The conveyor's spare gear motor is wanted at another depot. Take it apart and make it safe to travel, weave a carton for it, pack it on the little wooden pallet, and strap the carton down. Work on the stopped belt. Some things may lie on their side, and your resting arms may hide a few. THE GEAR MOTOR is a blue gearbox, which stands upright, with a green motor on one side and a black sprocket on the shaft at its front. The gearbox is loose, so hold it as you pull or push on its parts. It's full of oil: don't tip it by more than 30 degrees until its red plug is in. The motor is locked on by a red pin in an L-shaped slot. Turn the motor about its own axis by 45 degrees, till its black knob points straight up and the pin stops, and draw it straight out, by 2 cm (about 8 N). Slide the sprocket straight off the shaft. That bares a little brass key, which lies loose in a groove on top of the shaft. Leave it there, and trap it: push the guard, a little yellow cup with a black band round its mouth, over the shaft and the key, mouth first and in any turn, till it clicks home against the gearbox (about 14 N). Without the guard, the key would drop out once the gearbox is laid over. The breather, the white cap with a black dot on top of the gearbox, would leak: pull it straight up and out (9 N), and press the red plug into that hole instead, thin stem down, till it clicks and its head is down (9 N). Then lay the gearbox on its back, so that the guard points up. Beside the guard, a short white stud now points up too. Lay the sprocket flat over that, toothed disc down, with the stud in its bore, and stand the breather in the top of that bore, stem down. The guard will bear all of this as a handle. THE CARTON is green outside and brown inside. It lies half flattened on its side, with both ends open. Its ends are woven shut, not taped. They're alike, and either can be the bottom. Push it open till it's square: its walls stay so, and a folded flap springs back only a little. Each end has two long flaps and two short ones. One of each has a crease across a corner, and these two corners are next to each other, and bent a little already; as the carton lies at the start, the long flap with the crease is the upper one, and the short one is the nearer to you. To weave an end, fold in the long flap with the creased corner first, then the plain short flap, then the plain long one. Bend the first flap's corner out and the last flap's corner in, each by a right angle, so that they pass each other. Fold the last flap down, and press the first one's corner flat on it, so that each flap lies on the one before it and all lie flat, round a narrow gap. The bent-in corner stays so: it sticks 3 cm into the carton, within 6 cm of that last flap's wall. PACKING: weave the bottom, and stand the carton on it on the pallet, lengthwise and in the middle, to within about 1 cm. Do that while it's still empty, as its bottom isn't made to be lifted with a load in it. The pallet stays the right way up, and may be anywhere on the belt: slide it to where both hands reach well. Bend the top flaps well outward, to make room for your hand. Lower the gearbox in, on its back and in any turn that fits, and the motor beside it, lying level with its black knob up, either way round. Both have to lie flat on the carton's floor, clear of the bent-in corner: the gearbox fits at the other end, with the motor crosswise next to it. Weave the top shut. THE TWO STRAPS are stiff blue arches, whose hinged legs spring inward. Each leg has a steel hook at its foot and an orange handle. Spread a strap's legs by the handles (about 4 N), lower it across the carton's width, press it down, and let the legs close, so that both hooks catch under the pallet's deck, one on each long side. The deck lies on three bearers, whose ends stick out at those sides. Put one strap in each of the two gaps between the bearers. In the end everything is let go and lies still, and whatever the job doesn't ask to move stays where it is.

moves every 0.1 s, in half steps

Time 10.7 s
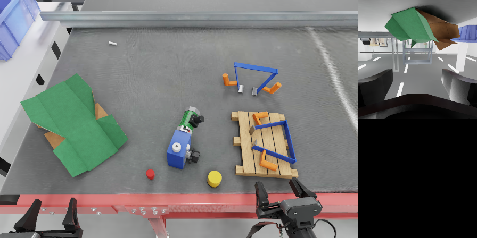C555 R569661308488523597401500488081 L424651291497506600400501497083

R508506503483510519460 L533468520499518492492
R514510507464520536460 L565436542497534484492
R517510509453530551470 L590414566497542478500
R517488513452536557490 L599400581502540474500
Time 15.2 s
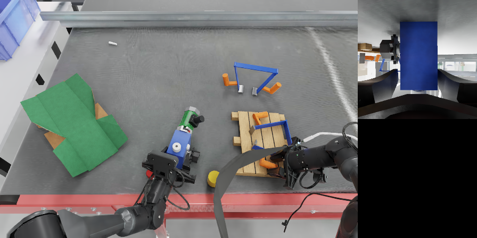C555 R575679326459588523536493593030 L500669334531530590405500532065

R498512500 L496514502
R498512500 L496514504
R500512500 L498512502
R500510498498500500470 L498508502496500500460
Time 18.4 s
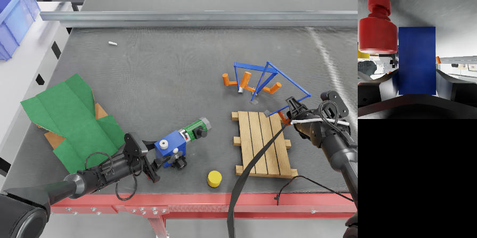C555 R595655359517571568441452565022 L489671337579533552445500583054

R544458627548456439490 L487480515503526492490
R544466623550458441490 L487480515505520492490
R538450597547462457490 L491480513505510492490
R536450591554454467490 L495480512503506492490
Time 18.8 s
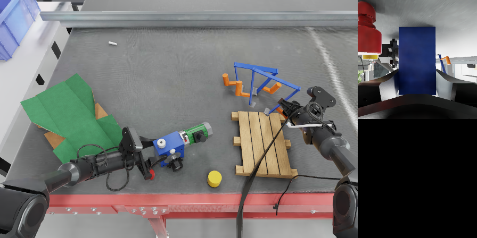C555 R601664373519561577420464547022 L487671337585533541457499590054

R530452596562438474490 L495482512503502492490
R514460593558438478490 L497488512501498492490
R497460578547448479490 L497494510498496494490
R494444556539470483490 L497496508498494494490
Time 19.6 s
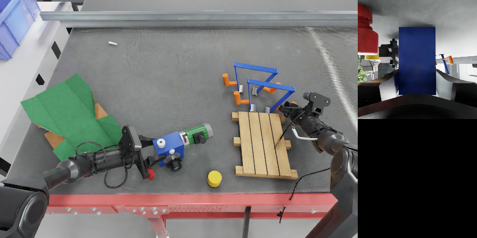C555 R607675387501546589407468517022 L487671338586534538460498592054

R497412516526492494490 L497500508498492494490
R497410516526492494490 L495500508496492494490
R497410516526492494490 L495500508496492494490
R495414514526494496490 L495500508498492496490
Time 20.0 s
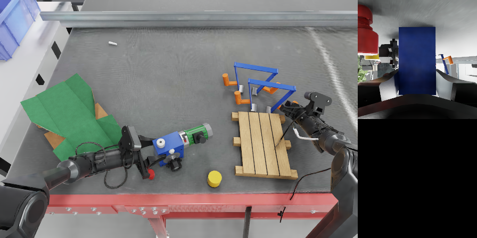C555 R608673387501543590406470516022 L487671338586533538460500591054

R493426514522494497490 L498500506498494496490
R491448511516494499490 L498500506
R496474506508498501490 L498500506
R498494500 L500500504
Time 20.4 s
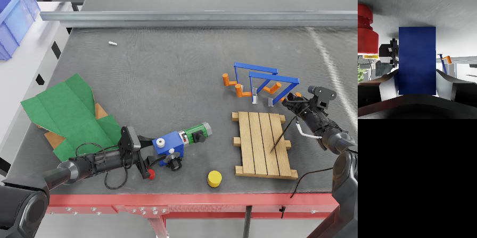C555 R607665389499536593405470510022 L487671338586532539458501591054

hold
hold
L498500504
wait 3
R499508510
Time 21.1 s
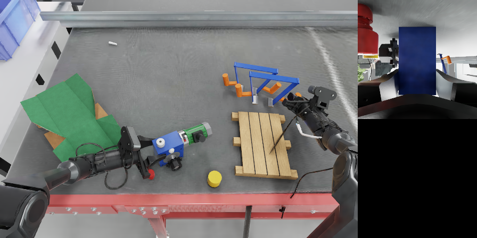C555 R607665389499535594405470511022 L487671338586532539458501591054

R501514520
R500518528
R500526532498500502490
R498536524
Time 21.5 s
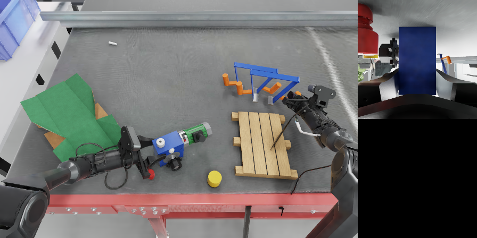C555 R608666392500535594406469512022 L487671338586532539458501591054

R497540518
R497544512
R495542510
R493536508
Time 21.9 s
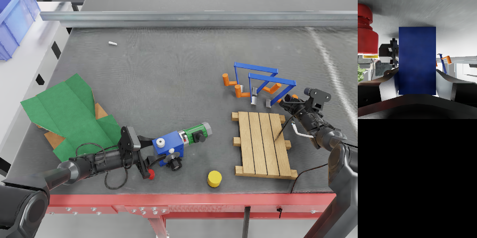C555 R608673393500536593406468513022 L487671338586532539458501591054

R492532505
R492526503
R490522503
R490516503
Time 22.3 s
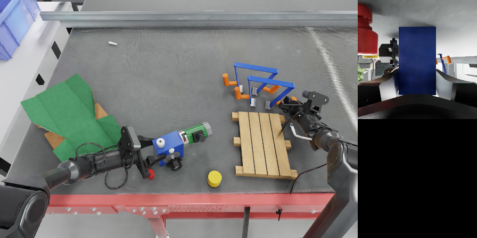C555 R609676393501536593406469513022 L487671338586532540458501591054

R490510503
R490508503
R490508503
R490508501
R490506501
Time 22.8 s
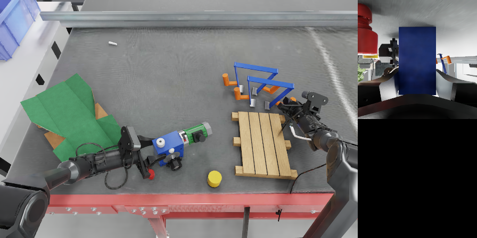C555 R608676394500536593406468513022 L487671338586532540458501591054

R494504502
R496504500
hold
hold
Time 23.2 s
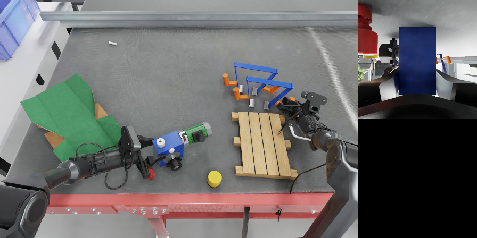C555 R608676394500536593406468512022 L487671338586532540458501591054

hold
R500504500498500500516
R500504500498500500516
R500504500498500500513
R500506498
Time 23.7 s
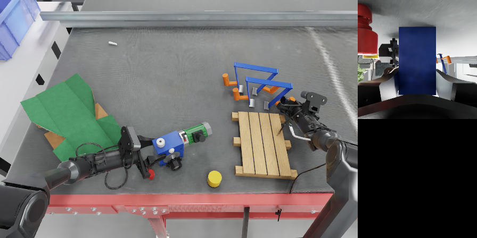C555 R607676394499535594406468511036 L487671338586532540458501591054

R501508478
R501510456494500502500
R496502432494498500511
R497486418498498498511
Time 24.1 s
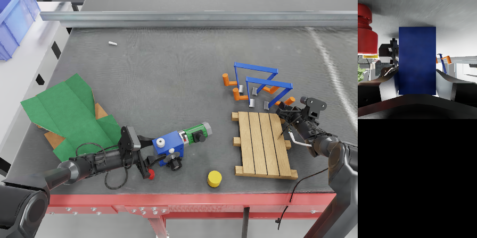C555 R606678387498538592406467511044 L487671338586532540458501591054

R468482408503492492506
R438488400505484486500
R412492398507476482500
R402494401507474480500
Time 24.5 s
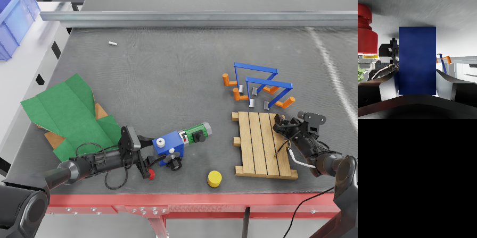C555 R597675372492537593404471503047 L487671338586532540458501591054

R396492409507474480500
R389494415507472480500
R387494418507472480500
R387496420507472480500
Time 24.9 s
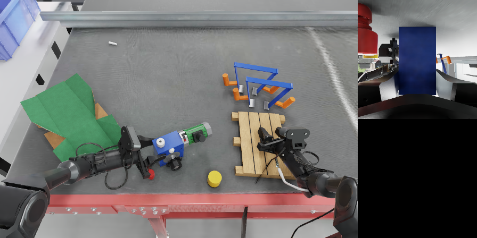C555 R576671356478532592403483483047 L487671338586532540458501591054

R385496426507472480500
R382498430507472480500
R380492438507470480500
R380490442507472478500
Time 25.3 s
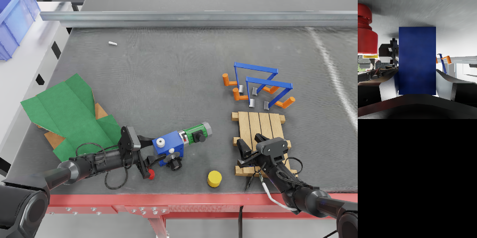C555 R557666346466528590406494466047 L487671338586532540458501591054

R377490448506472476500
R377494452504472474500
R382496464504474474500
R383494478506476476500
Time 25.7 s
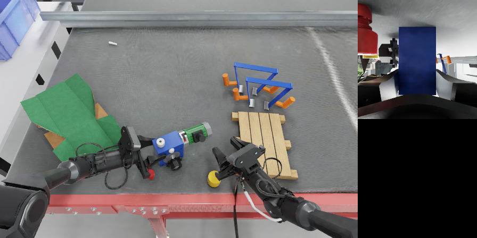C555 R533660337452526584415509448047 L487671338586532540458501591054

R412492492505482480500
R442498498503488486500
R470514502497494488500
R484522501495496490500
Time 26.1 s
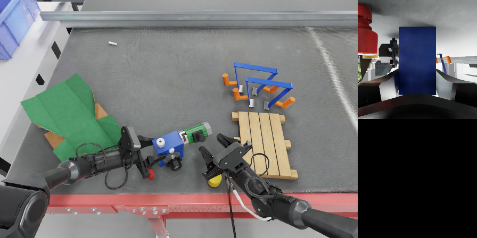C555 R524656337448524582419515444047 L487671338586532540458501591054

R490526501495496490500
R492526501495496492500
R492524501495496492500
R492524501495496492500
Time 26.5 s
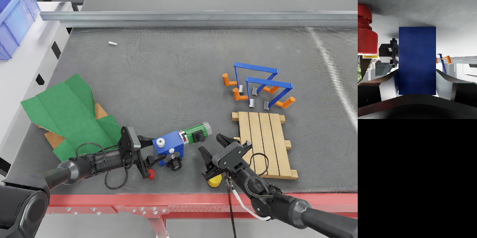C555 R524657337448525582419515444047 L487671338586532540458501591054

R494522502494496494500
R496518500496498496500
R498510500
hold
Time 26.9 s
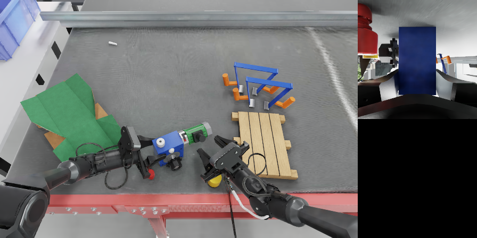C555 R523659336448528580420517442047 L487671338586532540458501591054

hold
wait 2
R491502513
R484504525
R478504537
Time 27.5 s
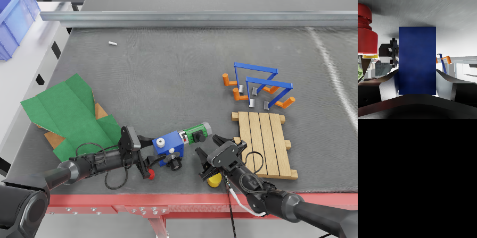C555 R521661339448530580420517442047 L487671338586532540458501591054

R475500542
R480496537
R484494529506502502500
R493492518506502504492
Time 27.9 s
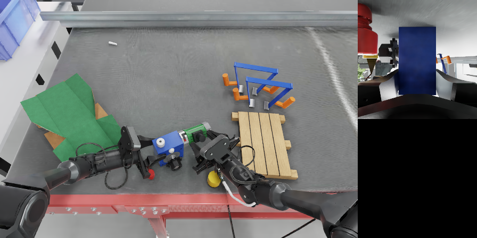C555 R518663344448530580421517442046 L487671338586532540458501591054

R497490512504502504493
R499488508504502504487
R500486506504502502490
R502486504504502502495
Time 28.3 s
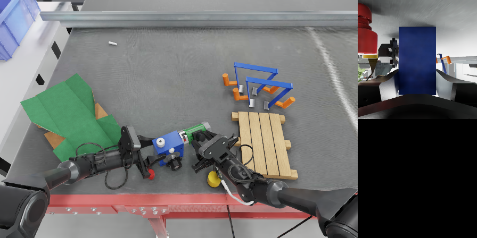C555 R517663345448530580420517442032 L487671338586532540458501591054

R502486502
R502488502
R502488502
R502488502504500502469
R500488502504500502469
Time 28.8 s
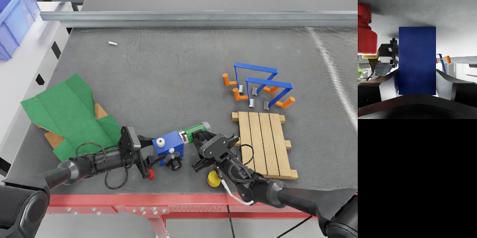C555 R517663345448529580420517443022 L487671338586532540458501591054

R500490500502500502479
R500492500502500502479
R500492500502500502479
R500492500
R500492500
R500494500
R500494500
R500494500
R500494500
R500494500
R500496500
R500496500
R500496502
R500496500
R500496500
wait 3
R498504506482500493490
R495512510465500484490
R489510511451498477490
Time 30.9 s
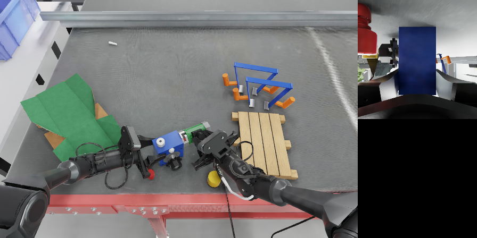C555 R517662346449535578420516441022 L487671338586532540458501591054

R485506511444496472490
R489506511436498470490
R495504512430500467490
R495506510430500467490 L502500496
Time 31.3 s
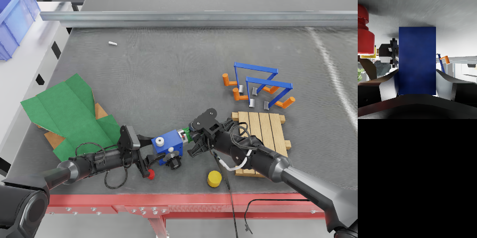C555 R515660349456564563423509437022 L486671339586532541457501590054

R496506506432502469490 L502498496
R496506502434502472490 L502500496
R498506498434502472490
R516504501459504479490 L502498496
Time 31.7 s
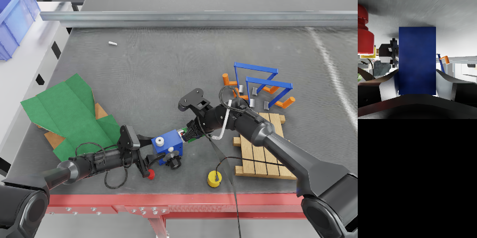C555 R513659352468587539425502434022 L486671339585532541457501590054

R534502504485506487490 L502500496
R548498509503508492490 L502500496
R557496516511508493490 L502500496
R563496518509508491490 L502500496
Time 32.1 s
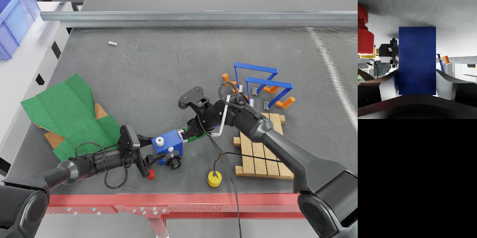C555 R516659354471588538424503435022 L486671339585532541457501590054

R563496520505508490490 L502500496
R547500513501504492490 L502500496
R534508496495502492490 L502498496
R531512490491498491490 L502500496
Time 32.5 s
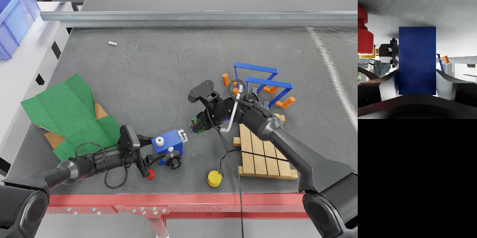C555 R522657359474585545421508439022 L486671339585532541456501590054

R533514488491498491490 L502500496
R527514486491498491490 L502500498
R517514481488498493490 L502500498
R512516477488498493490
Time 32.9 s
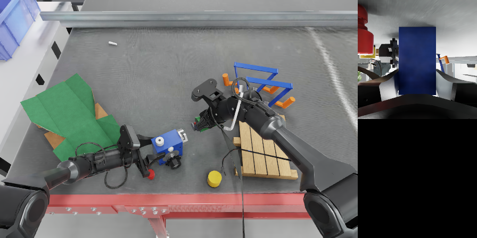C555 R524656361475585546421510439022 L486671339585532541456501590054

R512516477488498493490
R512516477486498493490
R512516477486498493490
R512516477488498493490
R509514483490500495490
R505508488494500498490
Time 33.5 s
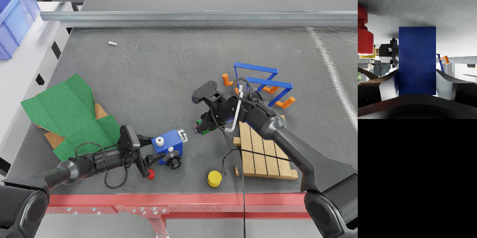C555 R525658359477587543422509438022 L486671339585532541456501590054

R503506492
R502504496
hold
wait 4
R528482502500508502490
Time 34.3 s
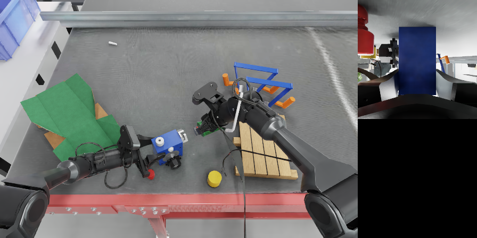C555 R526658358477588542422509439022 L486671339586532541457500590054

R556466506500516502490
R590470506498530504490
R606480505496540506490
R614492505496546506490
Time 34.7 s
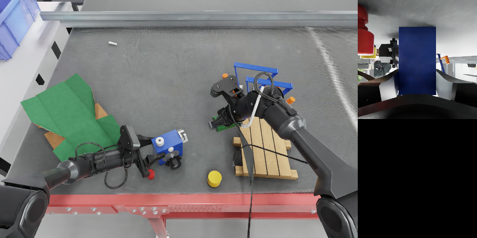C555 R541653359483588545413508452022 L486671339586532541457500590054

R618504504494550506490
R620510504494552506490
R622512504496552506490
R622514504496554506490
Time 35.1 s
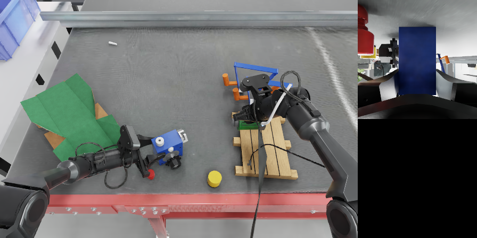C555 R561654360494589546403504478022 L486671339586532541457500590054

R624516504496554506490
R622516504498554506490
R622518504498554506490
R622520504498552504490
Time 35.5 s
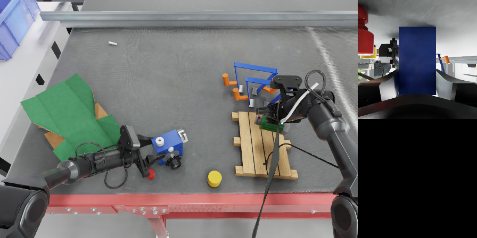C555 R581655359505589545400501508022 L486671339586532541457500590054

R622522506500552504490
R622528506500552504490
R622530508500550504490
R616530510502546504490
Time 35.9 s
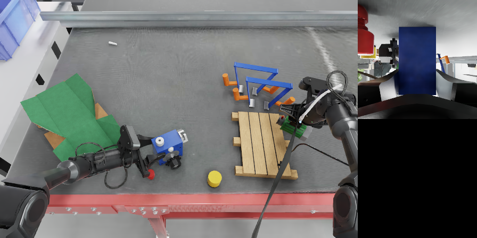C555 R600658358515590541407499536022 L486671339586532541457500590054

R611530511502544502490
R603536515502540502490
R599542517502536502490
R569550515502524500490
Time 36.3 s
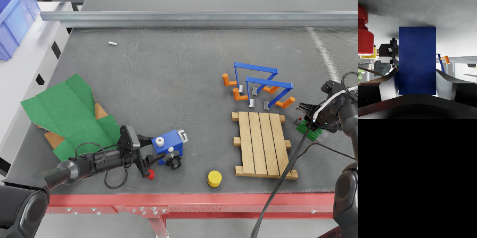C555 R616664358521591537417497556022 L486671339586532541457500590054

R539556513502514498490
R515548511
R507544509
R506528506
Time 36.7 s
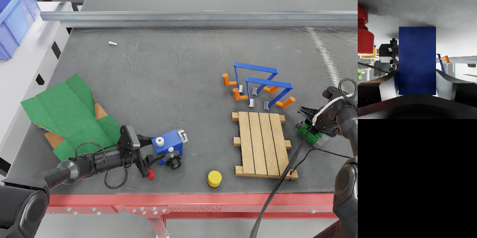C555 R619671359523590536420497559022 L486671339586532541457500590054

R504516506
R504510506
R504510506
R504510504
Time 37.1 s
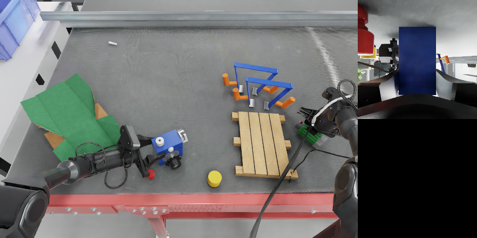C555 R619671359523590537420497559022 L486671339586532541457500590054

R504510504
R502508504
R500508502
R498508502
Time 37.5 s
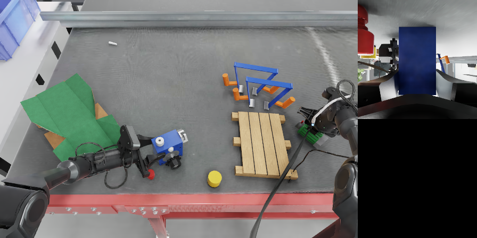C555 R620671360524590537420497559022 L486671339586532541457500590054

R498506502
R498506500
R498506500
R498506500
R498504500
R500504500
R500504500
R500504500
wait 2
R502492504502500500525
R503480508504500500525
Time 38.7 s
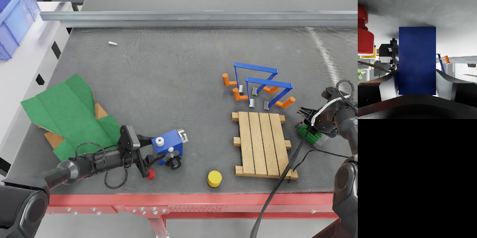C555 R620672360525590537419498559034 L486671339586532541457500590054

R502480506504500500519
R500480502
R498460496
R497436492
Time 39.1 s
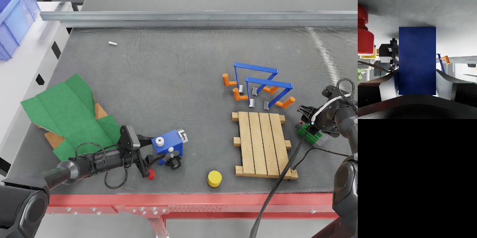C555 R620670361524589538420497560045 L486671339586532541457500590054

R477424488502494500509
R457418485504488502509
R423428487508480503500
R398438491510472505500
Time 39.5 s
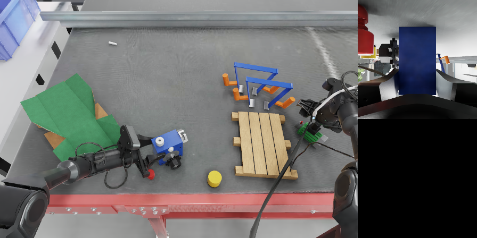C555 R613661361521588542417494555054 L486671339586532541457500590054

R384450492512468505500
R380460490512468507500
R378466490514468507500
R380466494516466507500
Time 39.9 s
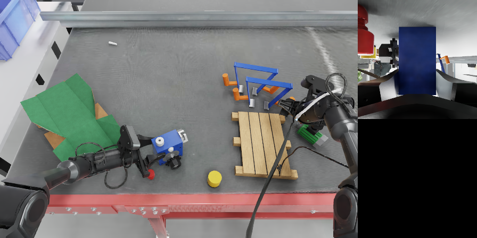C555 R594657361510587549409488539054 L486671339586532541457500590054

R380468492518466507500
R380468492517466509500
R381470488519466509500
R379472486519466511500
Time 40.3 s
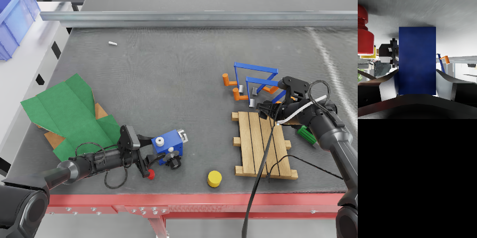C555 R577655360498583555404482523054 L486671339586532541457500590054

R379474482519466511500
R381474478519468513500
R381474474519468513500
R382474470521468513500
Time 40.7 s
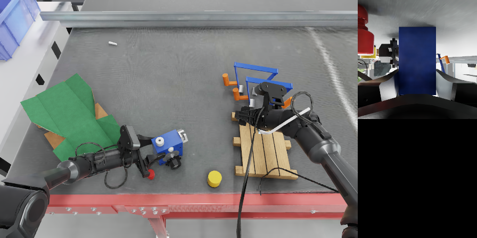C555 R554653356480577560403474501054 L486671339586532541457500590054

R384476466521470515500
R386476464521470515500
R388478461521472517500
R388478459521472517500
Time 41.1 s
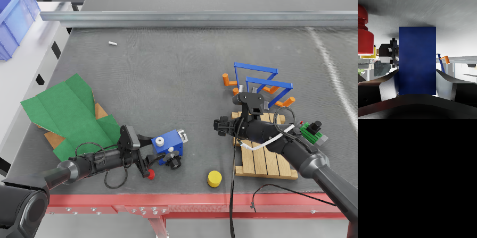C555 R535653350464570562407468482054 L486671339586532541457500590054

R391480455519472517500
R393482451517472515500
R397488447517474515500
R399492445519478515500
